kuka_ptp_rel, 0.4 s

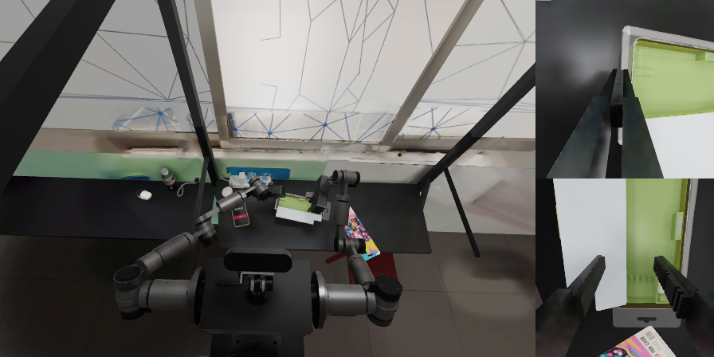R joints 148 -92 -86 -66 8 121 -74, 478 -234 114, 4 20 -98, 98 -21 0, 43. L joints -141 -120 145 -31 -28 60 -46, 547 -70 57, 24 -34 -91, -15 -94 32, 0. Camera -134 -8 1361, 52 -1 -85, 2 -100 3

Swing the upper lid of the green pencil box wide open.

R: PTP_REL {A1 0.54, A2 0.53, A3 0.20, A4 2.40, A5 0.01, A6 -1.69, A7 -0.69}
R: GRIP(42.0)
